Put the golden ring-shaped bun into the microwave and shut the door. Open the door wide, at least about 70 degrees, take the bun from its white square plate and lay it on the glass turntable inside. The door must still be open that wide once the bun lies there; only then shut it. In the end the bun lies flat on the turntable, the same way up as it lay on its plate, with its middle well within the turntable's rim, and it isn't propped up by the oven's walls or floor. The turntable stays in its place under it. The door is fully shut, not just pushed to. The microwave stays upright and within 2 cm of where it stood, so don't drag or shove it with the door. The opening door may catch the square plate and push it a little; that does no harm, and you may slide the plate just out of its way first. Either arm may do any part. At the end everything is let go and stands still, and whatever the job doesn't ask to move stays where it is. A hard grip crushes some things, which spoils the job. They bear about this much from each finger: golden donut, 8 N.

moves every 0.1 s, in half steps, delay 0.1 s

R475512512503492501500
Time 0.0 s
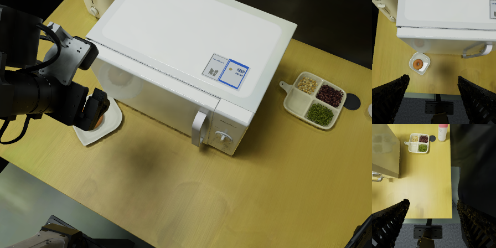C568 R580618245524587543587500451094 L456616309520586546590503456094

R451526523505484502500
R440526527509482501500
R434514529515482499500
R435508533520484497500
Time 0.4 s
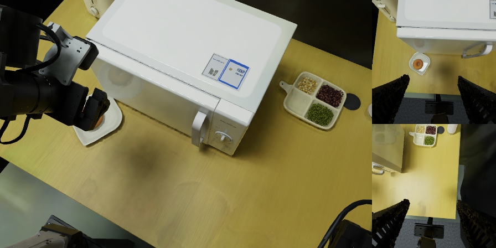C568 R572626248516589543592502460094 L456616309520586546590503456094

R431514537521482499500
R448508532518488497500
R451506534519488499500
R446506538519488499500
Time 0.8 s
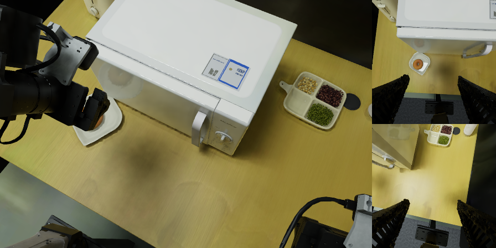C568 R561631252511587548596504471094 L456616309520586546590503456094

R436514539519484499500
R451506534519488499500
R453506535519490499500
R449506536521488499500
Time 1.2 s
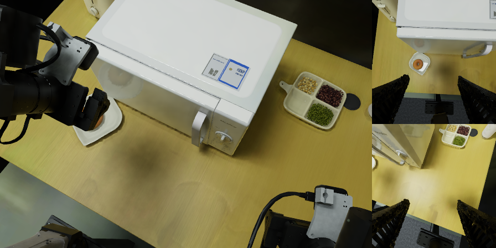C568 R551636257503586552598507482094 L456616309520586546590503456094

R436512541521484499500
R453504535519490499500
R457502538521492499500
R451504540521490499500
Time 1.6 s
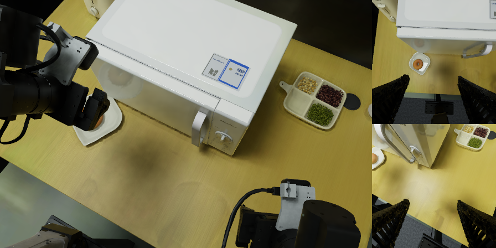C568 R540642261496584555599509493094 L456616309520586546590503456094

R437512543522486500500
R452502537520490501500
R456502542522490500500
R449506547522488500500
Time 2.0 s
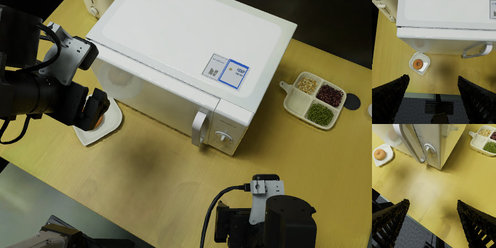C568 R530646265490581558599510503094 L456616309520586546590503456094

R435520548520484501500
R448514543515488501500
R451510546518490502500
R446508550520488503500
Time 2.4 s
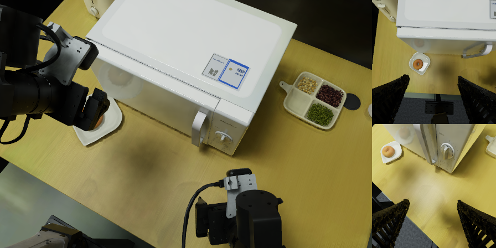C568 R520652269483579559598510514094 L456616309520586546590503456094

R432516551520484503500
R446510544516488503500
R446506548518488504500
R441504552521486505500
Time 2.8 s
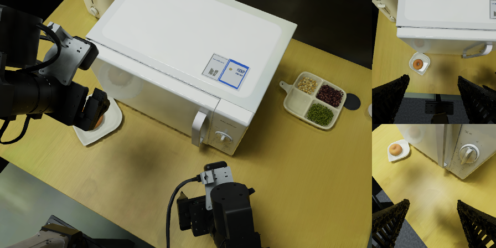C568 R510657274477576560597510524094 L456616309520586546590503456094

R427512555519480506500
R440508546517484504500
R437504549519482506500
R430498552520478507500
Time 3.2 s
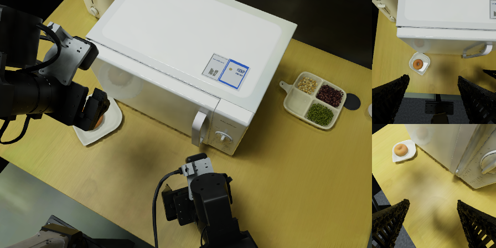C568 R502662279472574561594510531094 L456616309520586546590503456094

R416506555520474507500
R430498548517478506500
R426484553522476509500
R419472563525474510500
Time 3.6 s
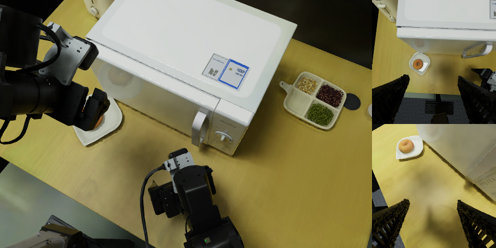C568 R493669283466574558591510541094 L456616309520586546590503456094

R407474571528472511500
R420472560523476510500
R422472559523474510500
R417472563523474510500
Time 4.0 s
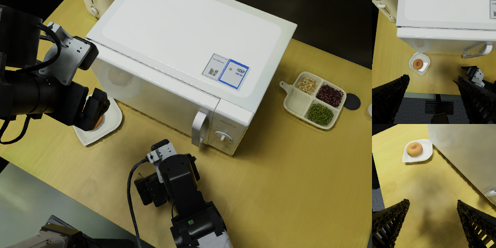C568 R483672290458570557586509550094 L456616309520586546590503456094

R406476569523470510500
R420478554521474509500
R422478553521474509500
R419476556521472509500
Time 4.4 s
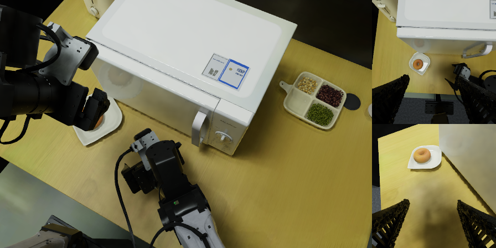C568 R473674297451567556580509560094 L456616309520586546590503456094

R408478567521470511500
R424480552519474510500
R425482550518472508500
R419480552518472508500
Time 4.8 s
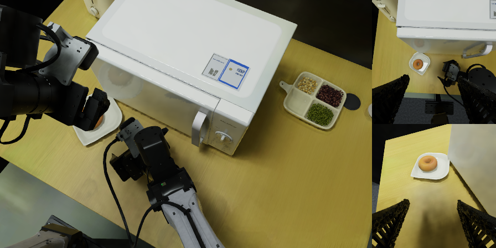C568 R463676305444564553573507568094 L456616309520586546590503456094

R408482562521468509500
R424486543515474507500
R429492539513472506495
R432492541510474505495
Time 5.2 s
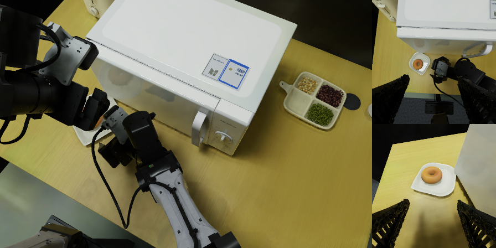C568 R452676314437558551565504576093 L456616309520586546590503456094

R431492543510474505500
R440500529507476502500
R452506514503478501500
R459506509501480502500
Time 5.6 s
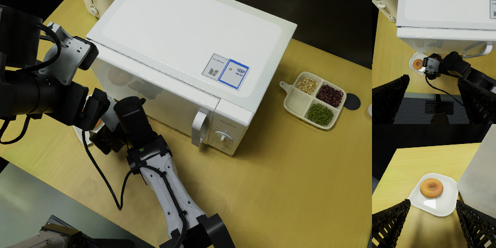C568 R444675322431554548558501582090 L456616309520586546590503456094

R464506507501484502500
R469504508501486502500
R470504505500486500500
R470502505501486502500
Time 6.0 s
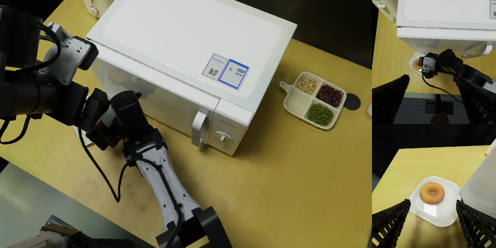C568 R441675325429554546554500584090 L456616309520586546590503456094

R472502504501486502500
R471506502500488500500
R475506501500488500500
R480506497500490500500
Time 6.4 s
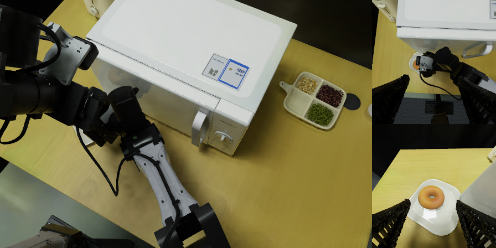C568 R439675327427553544552499586090 L456616309520586546590503456094

R482504492498492501500
R485502493498492501500
R485502493499492503500
R485500495501492502500
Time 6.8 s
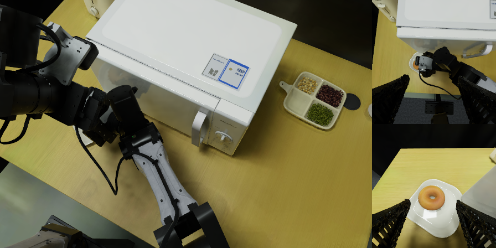C568 R438675326427553543550500586090 L456616309520586546590503456094

R487502494501494502500
R492502497
R495500498
hold
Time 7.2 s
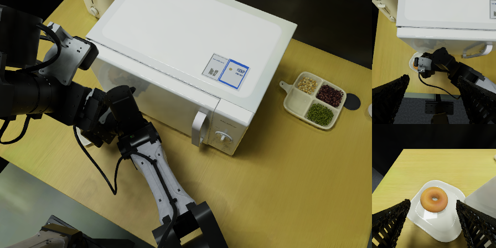C568 R436676325425553541548500588090 L456616309520586546590503456094

hold
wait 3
R483512513
R466526523
R462540523
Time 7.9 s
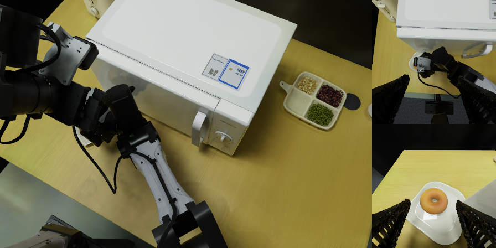C568 R434676328424551542548499588090 L456616309520586546590503456094

R468552512494502496500
R485552506492504497500
R495542508495506498500
R502532510497506497500
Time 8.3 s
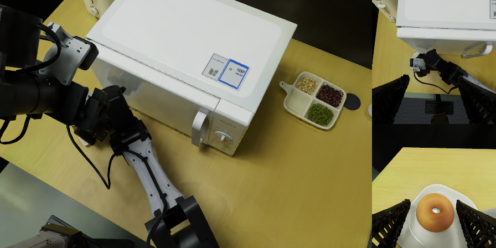C568 R429684328424552539545500589090 L456616309520586546590503456094

R502524512499506498500
R504514509499506498500
R505510507499506498500
R505508507499506498500
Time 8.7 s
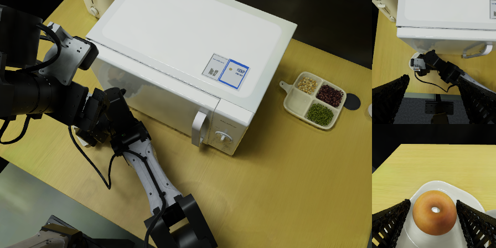C568 R429686329424552539545500589090 L456616309520586546590503456094

R505508507499506498500
R505508507499506498500
R505508507499506498500
R505508507499506498487
R504506505500506500487
R502502506500504500493
hold
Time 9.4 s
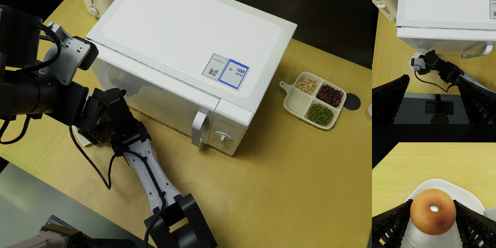C568 R429687329425553540547500588078 L456616309520586546590503456094

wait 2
R500482500
R502468499
R506444498
R507420497
R509398495
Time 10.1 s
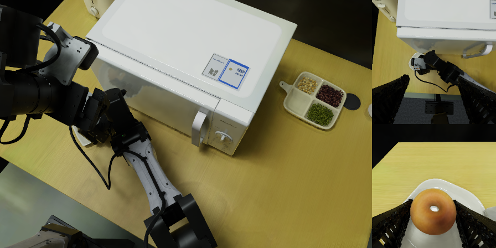C568 R429688329426554540548501588078 L456616309520586546590503456094

R511374496
R507376497505500502500
R506384500508500505500
R504400499508500505500
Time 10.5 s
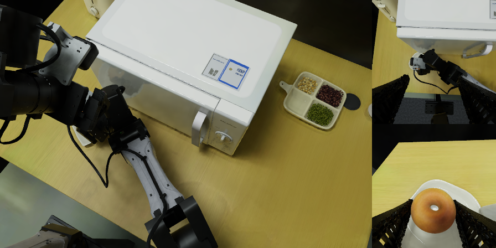C568 R430683329427556539548502588078 L456616309520586546590503456094

R506416498508500503500
R506422498506500504500
R506424498506498504500
R504426499506498504500
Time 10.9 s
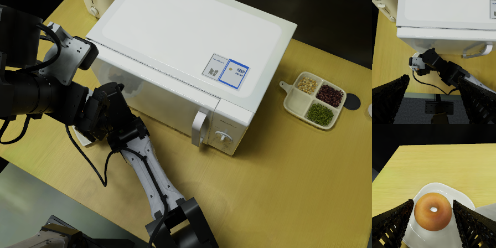C568 R430680329427555540548501588078 L456616309520586546590503456094

R499442498506498504500
R500466500
R500490500
R499506498
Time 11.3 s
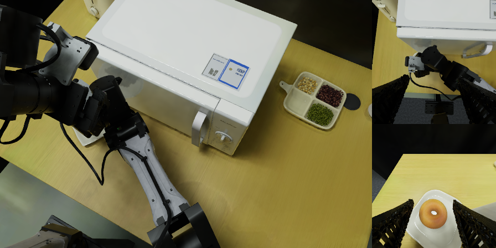C568 R430671329426553541548500588078 L456616309520586546590503456094

R499508498
R500506500
R500506500
R500506500
R500506500
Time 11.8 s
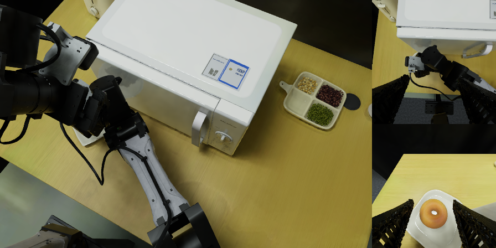C568 R430671329426553541548500588078 L456616309520586546590503456094

R500506500
R501506502
R501506502
R501506502
R503530503500500500508
R505550502500498500508
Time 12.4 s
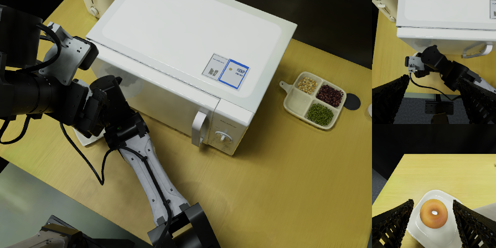C568 R430671329425553540548500588080 L456616309520586546590503456094

R505556502500498500505
R503568501
R500568500
R497566499
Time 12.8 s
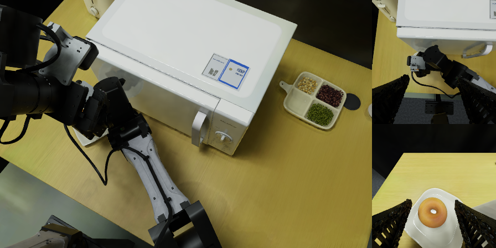C568 R431673329425552541547500588085 L456616309520586546590503456094

R497574499
R497576499
R497582497
R497586497496500495500
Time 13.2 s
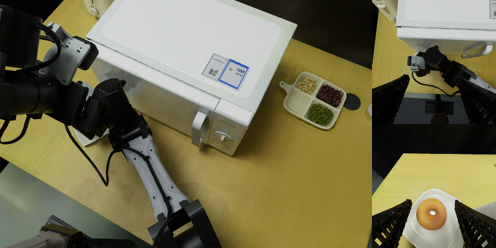C568 R430675330424550541547499588085 L456616309520586546590503456094

R498586494494500496500
R498584494494500496500
R498584494494500496500
R497580493494500496500
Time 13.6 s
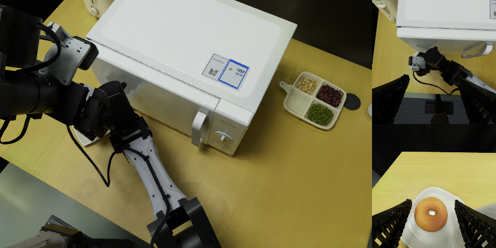C568 R430678330424550541547499588085 L456616309520586546590503456094

R497574493494500496500
R499568492494500496500
R497566493494500496500
R499566492494500496500
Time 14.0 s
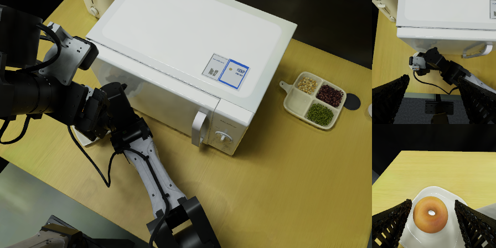C568 R430679330424550541547499588085 L456616309520586546590503456094

R499566492494500496500
R498562490493500494500
R498540494
R499512498
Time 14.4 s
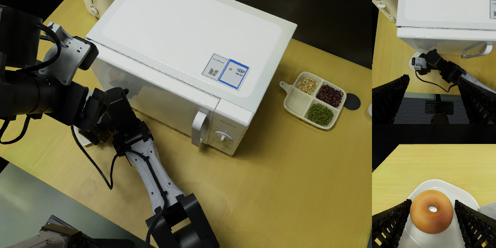C568 R431688329425553540547500588085 L456616309520586546590503456094

hold
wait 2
R500498500500500500491
R500498500500500500491
R500498500500500500495
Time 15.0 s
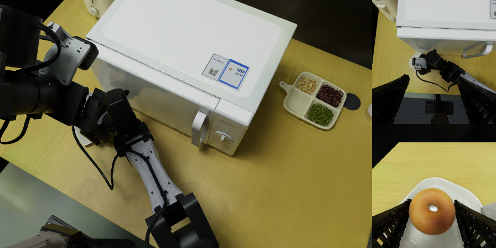C568 R431688330425553540547500588077 L456616309520586546590503456094

hold
hold
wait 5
R500498500500500500505
R500498500500500500505
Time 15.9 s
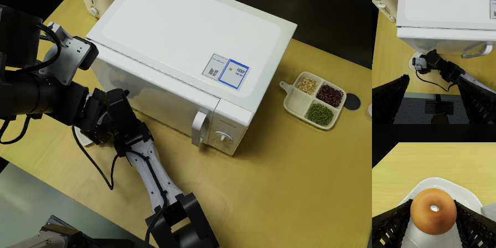C568 R431688330425553540547500588078 L456616309520586546590503456094

hold
hold
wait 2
R500498500500500500494
R500498500500500500494
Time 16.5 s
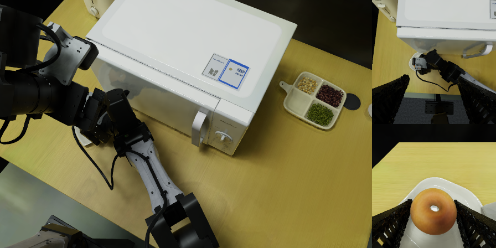C568 R431688330425553540547500588079 L456616309520586546590503456094

hold
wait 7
R504476499
R505454496
R508428493
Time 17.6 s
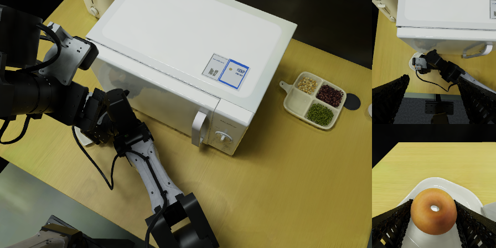C568 R431688329425553540547501588076 L456616309520586546590503456094

R510398492
R509400495
R504408500508500503500
R501426504508500503500
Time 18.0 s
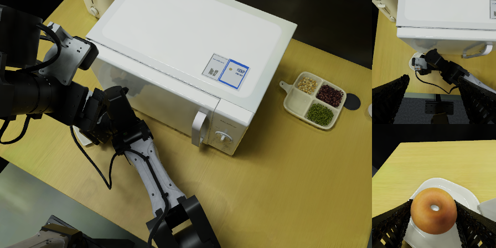C568 R432683328426555538547502588076 L456616309520586546590503456094

R501440504508500503500
R502444506508500503500
R500440506510500505500
R498442507510500505500
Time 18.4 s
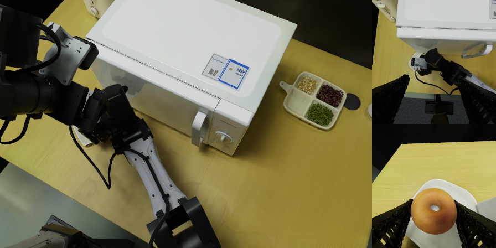C568 R432682327426556538547503588076 L456616309520586546590503456094

R498450505508500503500
R500470504
R499492503
R500506500
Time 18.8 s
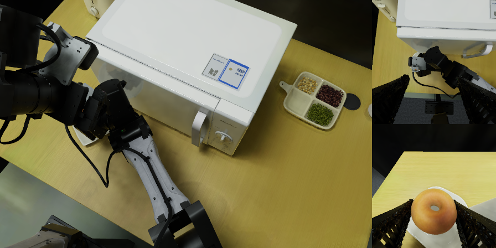C568 R431674328425553540547500588076 L456616309520586546590503456094

R500508500
R501506502
R499506503
R498508501
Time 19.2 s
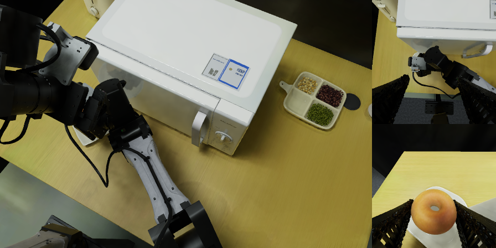C568 R431674328425553540547500588076 L456616309520586546590503456094

R500512500
R502514499
R502514499
R499514498
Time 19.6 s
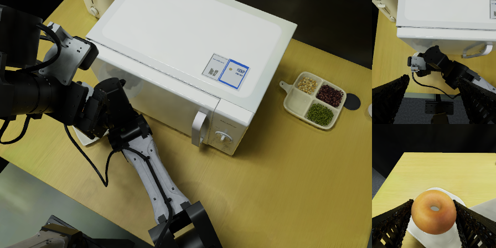C568 R431673328425553540547500588076 L456616309520586546590503456094

R499514498
R500514500
R502514499
R500514500
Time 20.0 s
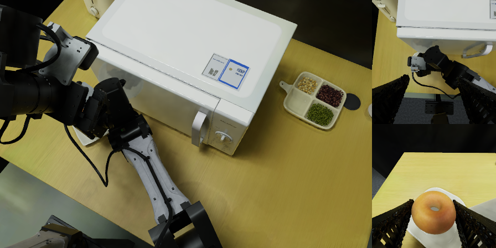C568 R431673328425553540547500588076 L456616309520586546590503456094

R500514500
R500512500
R500512500
R500512500
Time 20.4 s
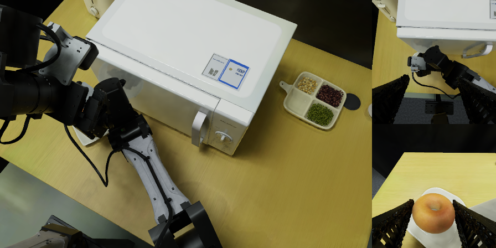C568 R431673328425553540547500588076 L456616309520586546590503456094

R500512500
R500512500
R500512500
R500508500
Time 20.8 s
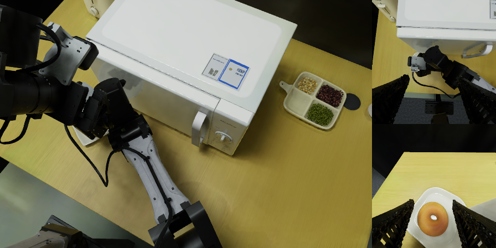C568 R431674328425553540547500588076 L456616309520586546590503456094

hold
hold
hold
hold
R504502499501506502512
